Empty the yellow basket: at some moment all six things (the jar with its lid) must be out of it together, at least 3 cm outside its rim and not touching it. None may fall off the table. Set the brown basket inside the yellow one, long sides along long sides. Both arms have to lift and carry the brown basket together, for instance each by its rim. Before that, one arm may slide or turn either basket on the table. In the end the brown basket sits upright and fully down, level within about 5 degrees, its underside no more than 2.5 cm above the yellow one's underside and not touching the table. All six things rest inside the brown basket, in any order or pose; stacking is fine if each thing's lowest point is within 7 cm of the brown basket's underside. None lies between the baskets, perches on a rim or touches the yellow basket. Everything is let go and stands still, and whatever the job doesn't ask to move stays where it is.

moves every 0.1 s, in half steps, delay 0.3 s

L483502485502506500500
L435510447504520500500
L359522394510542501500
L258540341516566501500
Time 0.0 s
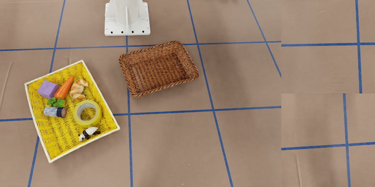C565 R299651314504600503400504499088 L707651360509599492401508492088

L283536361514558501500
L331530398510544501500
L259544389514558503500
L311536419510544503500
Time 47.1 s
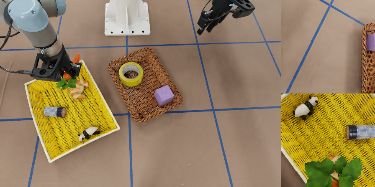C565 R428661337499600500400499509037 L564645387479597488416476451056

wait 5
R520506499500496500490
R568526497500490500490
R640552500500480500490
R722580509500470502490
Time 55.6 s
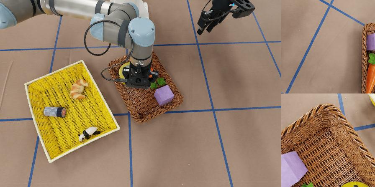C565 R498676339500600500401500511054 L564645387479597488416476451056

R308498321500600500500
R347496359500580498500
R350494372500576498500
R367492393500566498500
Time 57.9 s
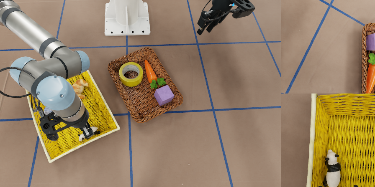C565 R447679292500600500444500583054 L564645387479597488416476451056

R486546499500492500500
R490542501500494500500
R494540502
R498540502
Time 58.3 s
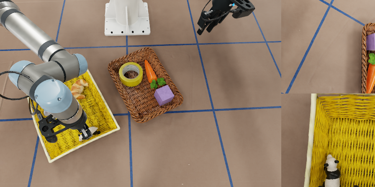C565 R444683291500600500442500581054 L564645387479597488416476451056

R500536504
R500532504
R500526506
R500524506
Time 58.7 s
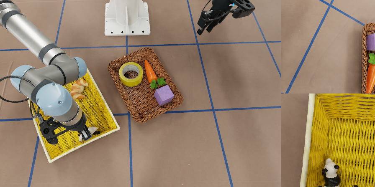C565 R443688291500600500440500580054 L564645387479597488416476451056

R499522508
R497522508
R497520508
R497520508
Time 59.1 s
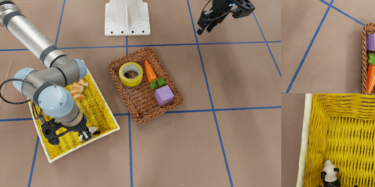C565 R442691292500600500440500580054 L564645387479597488416476451056

R499516508
R500512506
R502508504500500500460
R502506504500500500460
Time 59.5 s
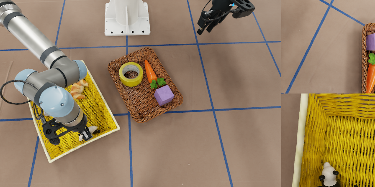C565 R442693292500600500440500580054 L564645387479597488416476451056

R502504502500500500460
hold
R502502502500500500460
R502500502500500500465
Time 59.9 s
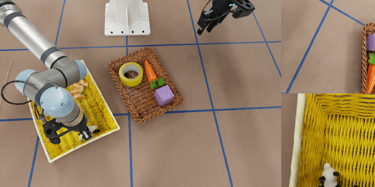C565 R442694292500600500440500580054 L564645387479597488416476451056

R502476502500498500466
R502450502500498500466
R510406505500500500490
R516368507
